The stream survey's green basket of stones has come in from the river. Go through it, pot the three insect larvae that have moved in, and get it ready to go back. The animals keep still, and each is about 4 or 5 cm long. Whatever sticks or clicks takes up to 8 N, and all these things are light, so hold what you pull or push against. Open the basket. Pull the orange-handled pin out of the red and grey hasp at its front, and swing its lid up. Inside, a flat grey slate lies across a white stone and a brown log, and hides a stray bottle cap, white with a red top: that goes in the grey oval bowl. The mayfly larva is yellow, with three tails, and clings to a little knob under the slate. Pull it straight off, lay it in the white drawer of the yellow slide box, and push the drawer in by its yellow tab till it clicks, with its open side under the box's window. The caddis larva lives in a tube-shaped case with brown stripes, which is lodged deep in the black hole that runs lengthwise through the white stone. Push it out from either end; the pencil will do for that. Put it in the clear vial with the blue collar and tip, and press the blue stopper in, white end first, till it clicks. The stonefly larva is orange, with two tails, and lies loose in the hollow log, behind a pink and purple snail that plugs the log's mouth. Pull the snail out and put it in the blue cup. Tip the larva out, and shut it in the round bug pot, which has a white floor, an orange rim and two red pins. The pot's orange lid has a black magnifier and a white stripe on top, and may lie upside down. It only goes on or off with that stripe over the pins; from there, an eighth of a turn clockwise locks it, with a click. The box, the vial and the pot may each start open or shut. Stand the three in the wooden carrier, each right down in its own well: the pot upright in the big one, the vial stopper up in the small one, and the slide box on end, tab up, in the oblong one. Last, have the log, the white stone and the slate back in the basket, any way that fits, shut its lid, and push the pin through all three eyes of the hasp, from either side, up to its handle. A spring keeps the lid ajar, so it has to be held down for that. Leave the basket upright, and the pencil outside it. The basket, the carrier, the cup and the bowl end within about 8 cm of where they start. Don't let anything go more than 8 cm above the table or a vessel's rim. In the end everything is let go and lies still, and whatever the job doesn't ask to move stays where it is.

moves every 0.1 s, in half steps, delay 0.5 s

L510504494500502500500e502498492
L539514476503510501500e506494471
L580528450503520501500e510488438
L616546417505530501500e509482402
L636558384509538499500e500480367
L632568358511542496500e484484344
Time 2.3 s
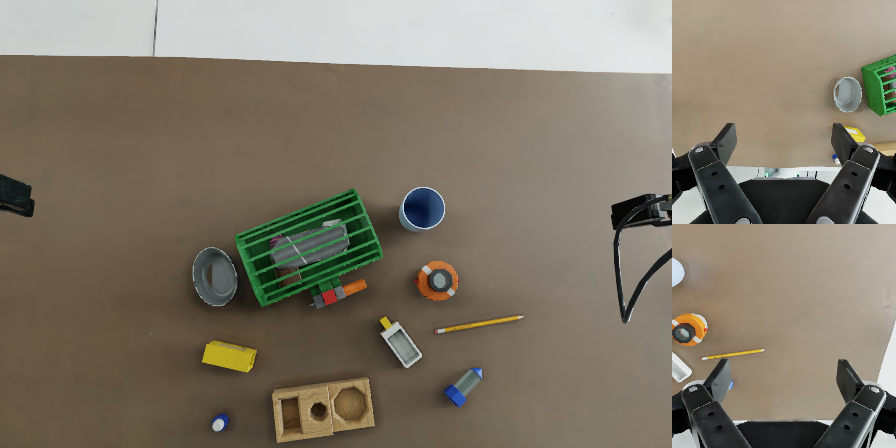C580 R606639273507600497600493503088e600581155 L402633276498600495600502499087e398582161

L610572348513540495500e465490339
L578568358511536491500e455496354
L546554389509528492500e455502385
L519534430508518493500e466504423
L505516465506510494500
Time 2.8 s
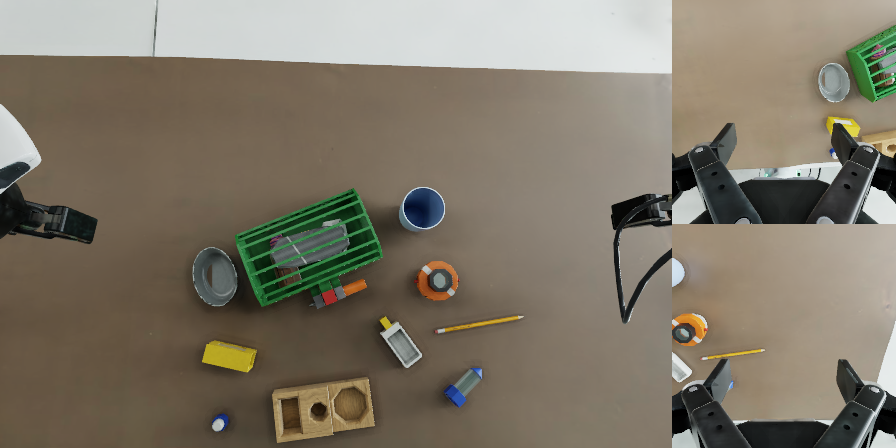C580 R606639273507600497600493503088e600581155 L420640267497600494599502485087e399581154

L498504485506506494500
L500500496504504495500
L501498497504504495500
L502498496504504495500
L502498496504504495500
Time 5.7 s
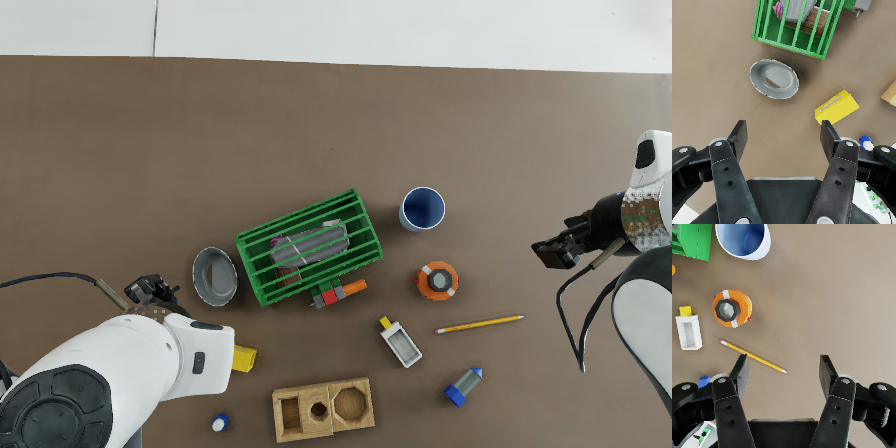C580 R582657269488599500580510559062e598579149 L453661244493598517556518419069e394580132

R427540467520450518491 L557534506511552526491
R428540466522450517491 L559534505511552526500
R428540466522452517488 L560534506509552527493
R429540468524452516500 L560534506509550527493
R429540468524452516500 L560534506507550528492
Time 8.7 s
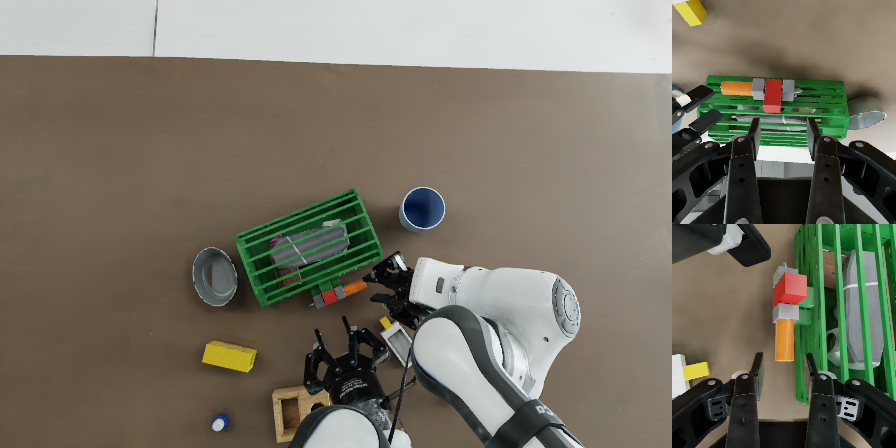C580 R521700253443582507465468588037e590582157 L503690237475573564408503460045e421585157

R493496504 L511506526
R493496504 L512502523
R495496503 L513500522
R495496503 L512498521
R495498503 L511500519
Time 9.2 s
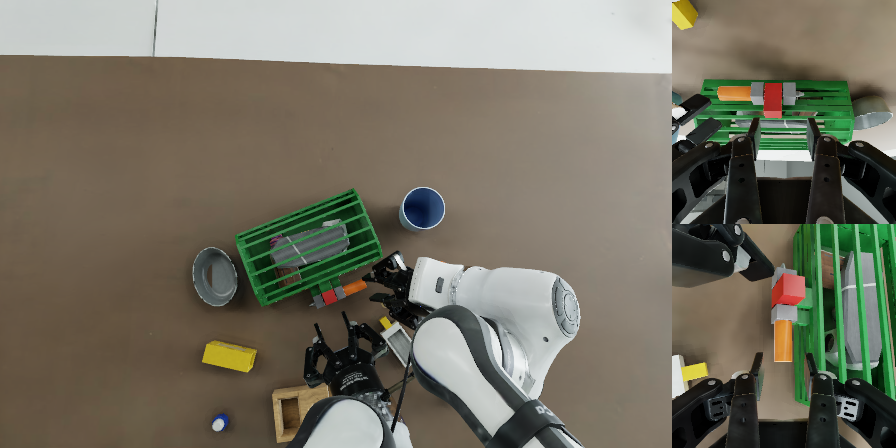C580 R521700254443582508465468588037e590582157 L503693239474572564408501462045e423586159

R498498504 L508502516
R498498504 L506502515
R498498504 L505500513
R498498504 L505500513
R498498504 L503500512
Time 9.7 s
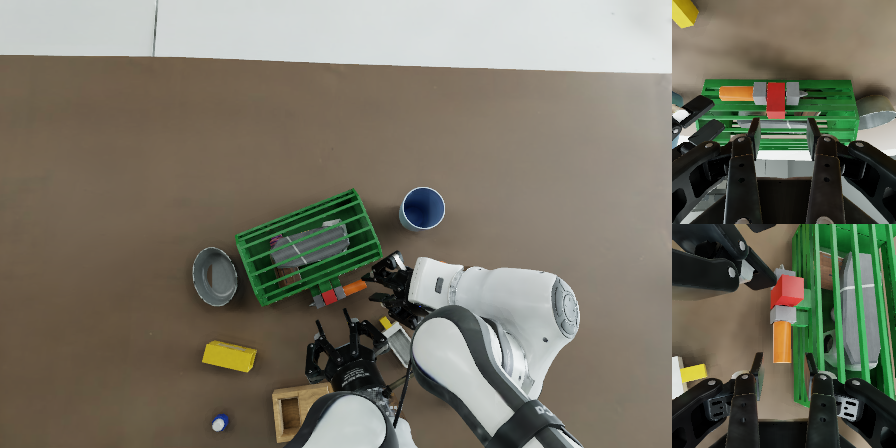C580 R520700254443582508465467588037e590582157 L503694240474572565407500462045e424586160

L501500509
L501498509
L501498509
L501498509
L500498507
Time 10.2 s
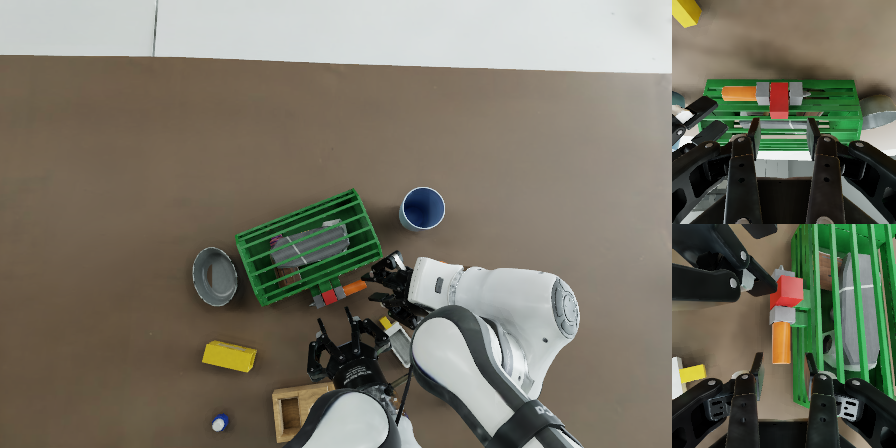C580 R520700254443582508465467588037e590582157 L504694241474571565407500463045e424587161

L500498507
L501500506
L501500506
L501500506
L501500506
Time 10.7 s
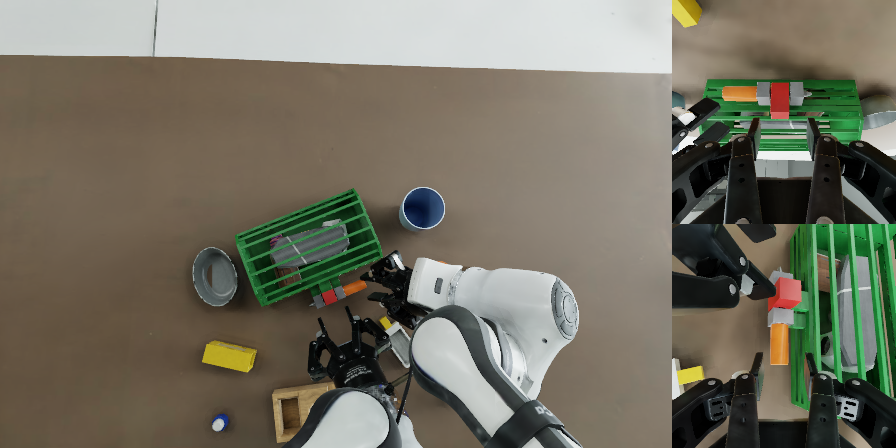C580 R520700254443581509465466587037e590582157 L504694241474571565407500463045e424587161

L500500504
L500500504
hold
hold
hold
hold
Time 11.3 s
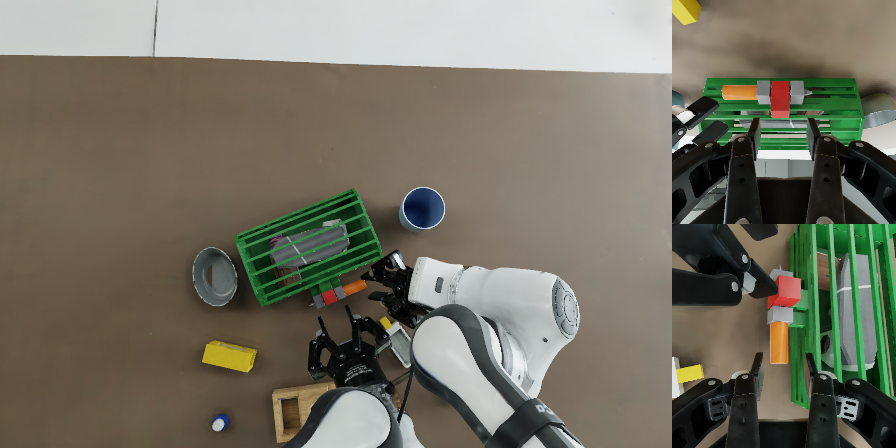C580 R520700254443581509465466588037e590582157 L504694242474571565407500462045e425587161

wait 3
R498514497 L499512510
R494528494 L498526520
R494526494 L499526517
R492532498 L498530520
R488530500 L499530522
R486526504 L499526522
R489518504 L500520516500500493500
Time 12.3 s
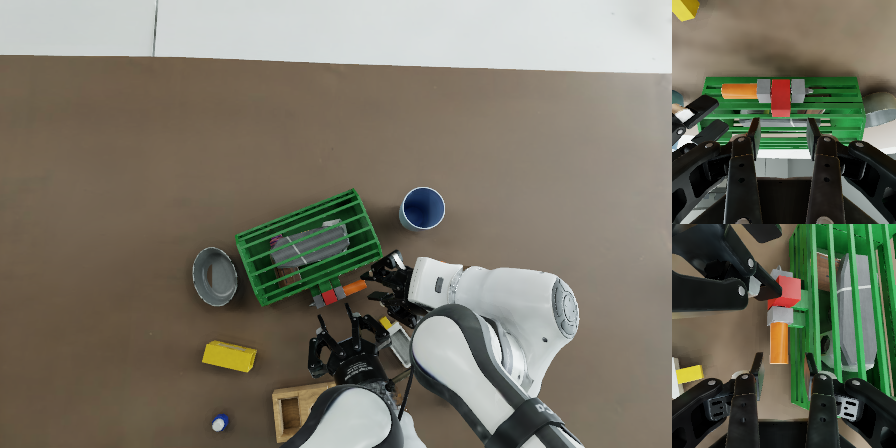C580 R520700254442581509465466588037e590582157 L504694243473571566407500463045e425587162

R489516504 L501520513500500493500
R489514504 L503518512500500493500
R489514504 L503518512500500493500
R487516505 L501520513500500493500
R487516505 L501520513500498493500
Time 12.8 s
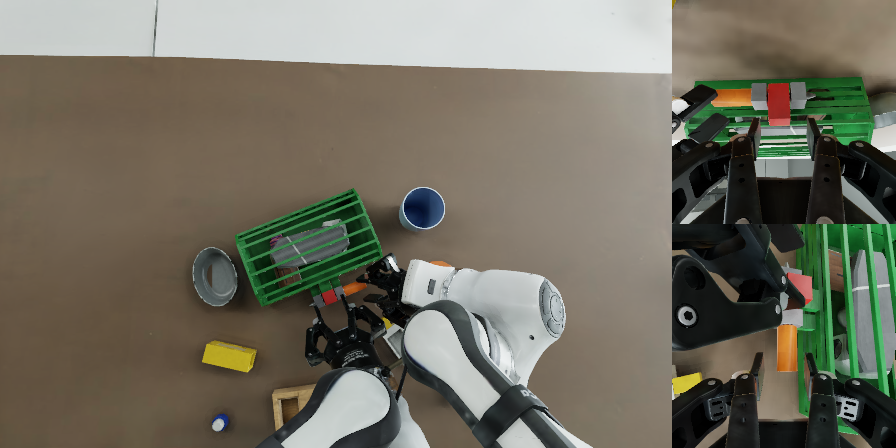C580 R518705253442581508465467588037e589583160 L502699246471570565407497463045e427589165

R489514504 L502518511500498493500
R490510503 L504514507499498491500
R494506501 L508510505499500491500
R494502501 L507506503499500491500
R496502500 L505506501502500492500
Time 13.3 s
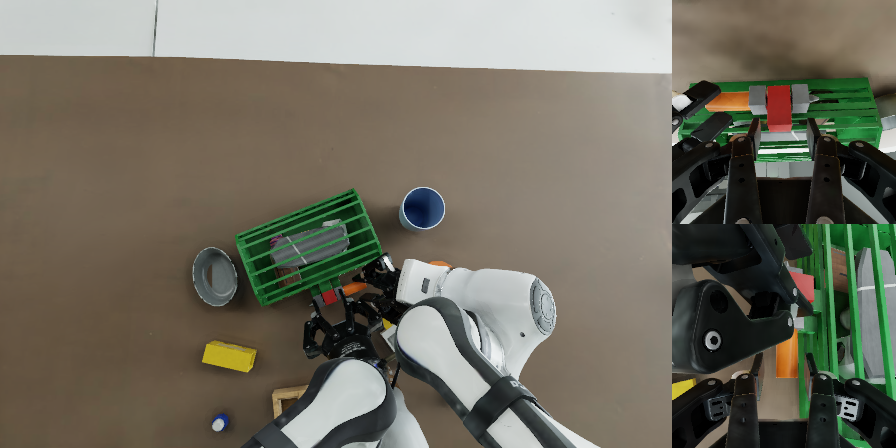C580 R517708254442581508465467588037e588584163 L501701249472570565407496463045e427590167

R497502502 L505504501500500493500
L504506500500498493500
L504506500500498493500
L504506500500498493500
L504506500500498493500
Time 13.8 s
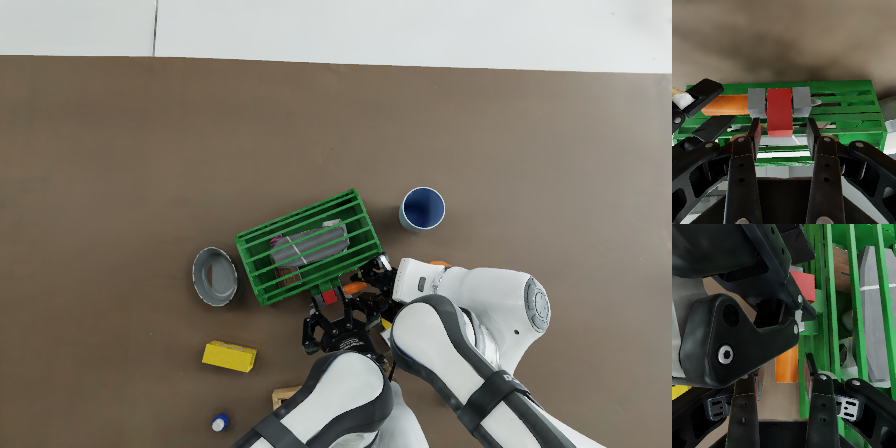C580 R516709254442581508465467588037e587584164 L501702250472570565407497463045e428590168

R497502499 L504506500500498493500
L504506500500498493500
L504506500500500493500
L503504498
L500502496
L499500494
L499500494
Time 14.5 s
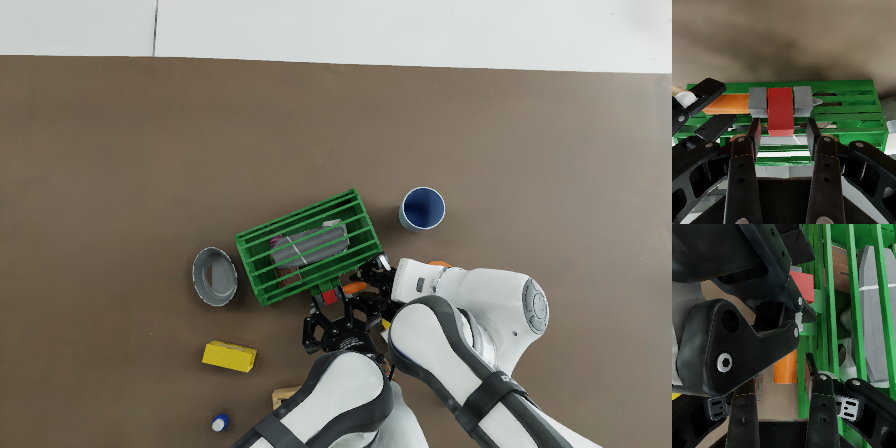C580 R515709254442581508465466588037e587584164 L501702250472570565407498463045e427590168

L497500495
L497500495
L497500495
L497500495
L497500495
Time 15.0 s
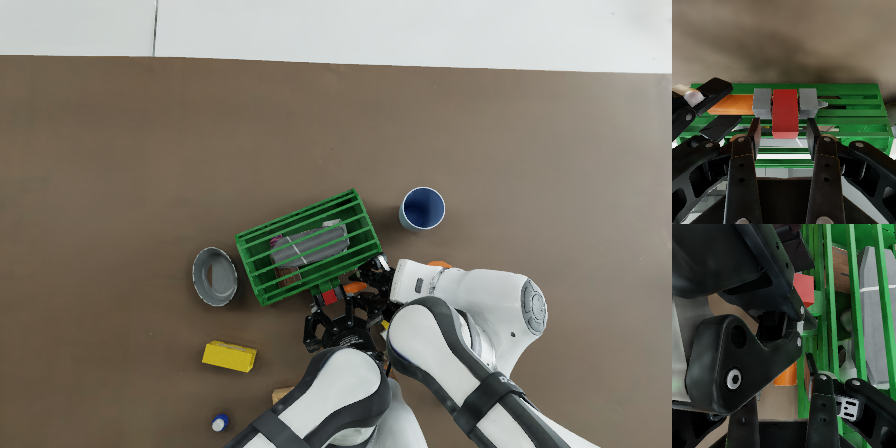C580 R515709254443581509465466587037e587584164 L502703251474571565407500463045e427590168

L497500495
L497500495
L497498495
L497496495
L498496497
L498494497
L498494497
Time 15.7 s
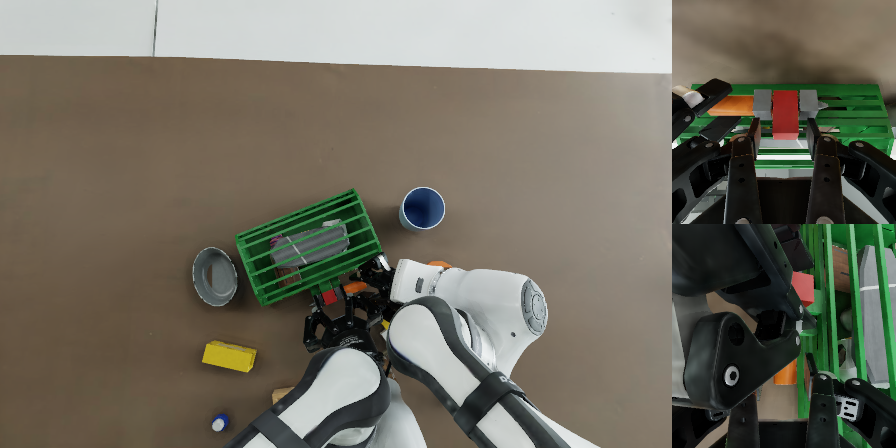C580 R515709254443581509465466588037e586584164 L502703251474571565407500463045e427590168

R499500498500500500464 L496496498501500502460
R499500498500500500464 L497496499501500502460
R499500498500500500465 L497496499501500502460
R499500498500500500481 L495498499498498501469
R498500497500498500481 L496498498498498501476
R498500497500498500481 L496498498498498501476
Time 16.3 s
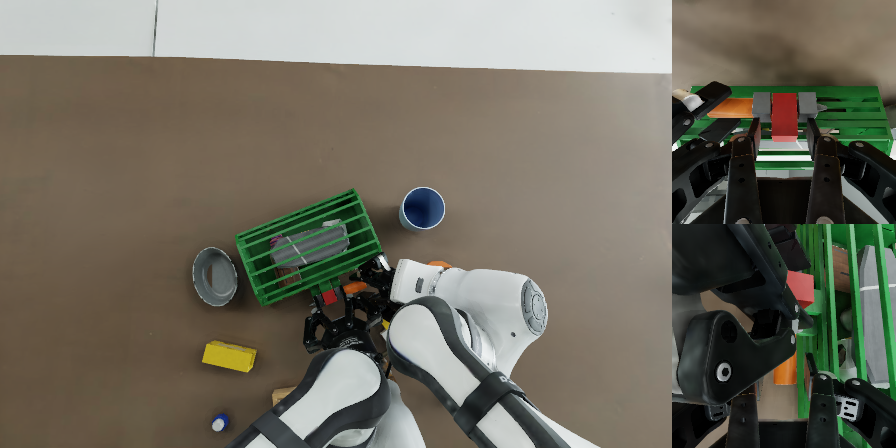C580 R515709254443581509465466588037e586584164 L502704250474571565407500463045e428590168

L496498498498498501476
L496498498
L496498498
L496498498
L496498498
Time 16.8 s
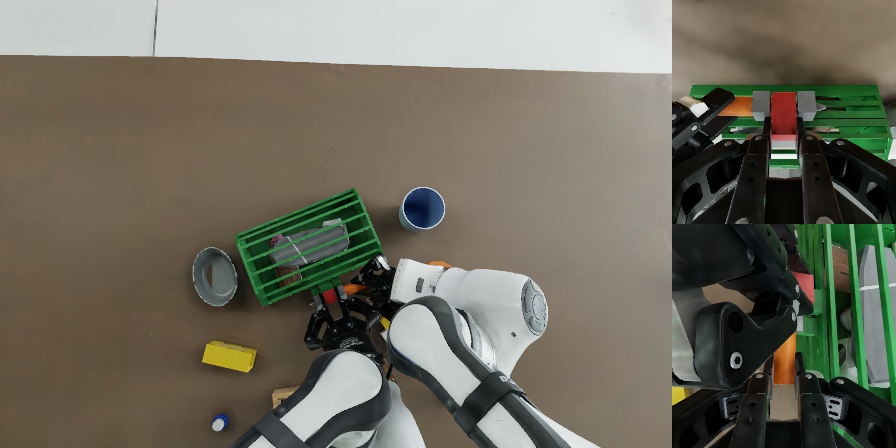C580 R516709255443581509465466587020e586584164 L502703250474571566407500463023e428590168

L496498498
L496498498
L496498498
L496498498
R519500505 L496498498
R539500514 L496498498
R560500522 L496498498
R578500530 L497498499
R593500538 L494498501
R596498540 L495498503
R590498537 L495498503
R565496527 L495498503
R549494520 L495498503
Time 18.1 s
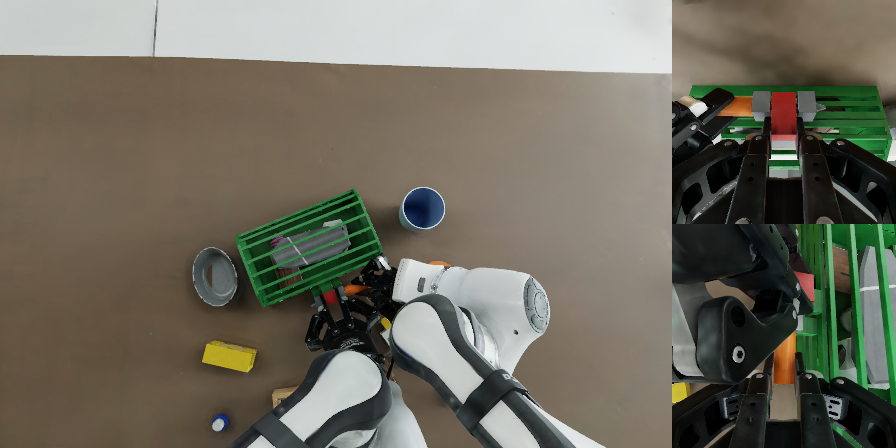C580 R517709254442581508464466587020e587584164 L502703250474571565407500463023e428590168

R537494515 L495498503
R536494513 L494498501
R540492516 L495498503
R540492516 L495498503
R540492516 L495498503
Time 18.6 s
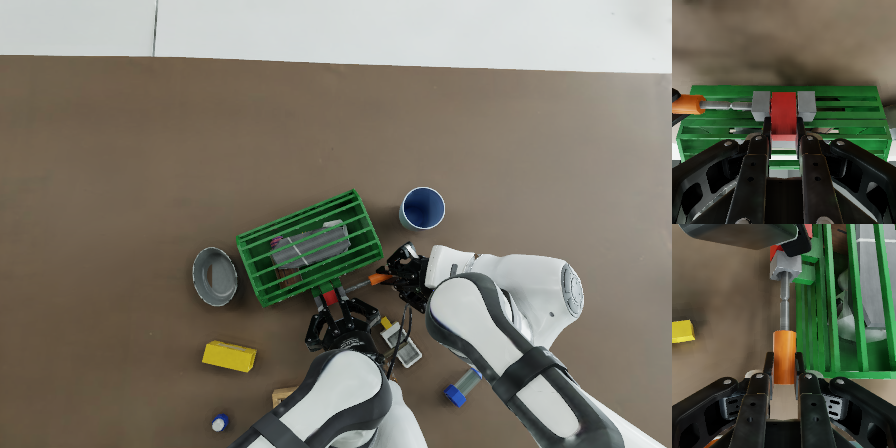C580 R528710259442581508465466587020e589584165 L502703250474572565407500462023e428590168

R537492515 L497498502
R532492514 L497498502
R526490512 L497498502
R523490512
R522490510
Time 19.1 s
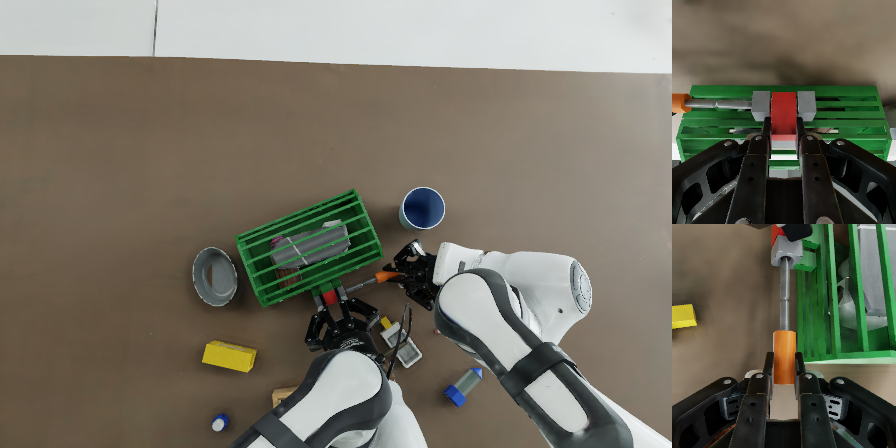C580 R531710261442581509465466587020e590584166 L502703250474571565407500462023e428590168

R522490510
R523490512
R522490510
R522490510
R522490510
R523490512
R523490512
R521490511
R515492510
R513492506
R510492506
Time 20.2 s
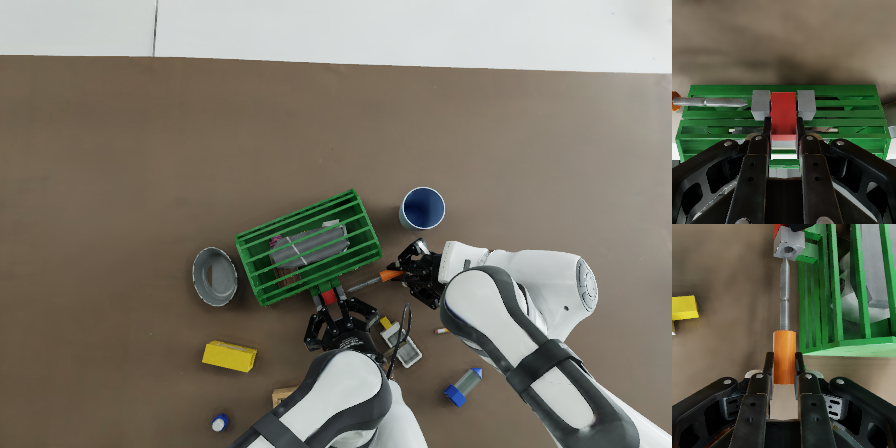C580 R533710261442581508465466587020e591584166 L502703250473571565407500462023e428590168

R508494505
R508494505
R508494505
R508494505
R508494505
